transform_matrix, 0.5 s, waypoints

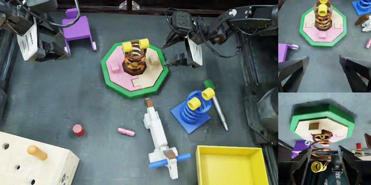R 156 -116 106, 0 71 -70, -100 -5 -4, 54. L 101 158 207, 20 -62 -76, -95 -31 1, 50. Camera -261 -11 699, 44 -4 -90, 1 -100 5
right matrix: 0.062 -0.998 -0.002 0.156 -0.703 -0.045 0.710 -0.116 -0.709 -0.042 -0.704 0.106; gripper: 0.054
left matrix: 0.240 -0.950 0.199 0.101 -0.721 -0.312 -0.619 0.158 0.650 0.006 -0.760 0.207; gripper: 0.050

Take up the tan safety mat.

right matrix: 0.204 -0.964 -0.172 0.187 -0.742 -0.267 0.616 -0.116 -0.639 0.002 -0.769 0.081
left matrix: 0.241 -0.950 0.199 0.101 -0.721 -0.312 -0.619 0.158 0.650 0.006 -0.760 0.207
